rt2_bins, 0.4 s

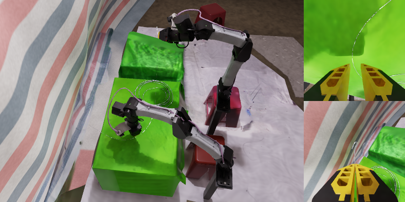R 416 -245 408, 84 -36 -40, -54 -59 -60, 0. L 496 126 45, 3 -1 -100, 65 -76 3, 23. Camera 283 762 1192, 10 -60 -80, -99 -17 0

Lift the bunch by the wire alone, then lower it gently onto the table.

0 128 128 128 128 128 128 255 128 128 128 128 128 128 192
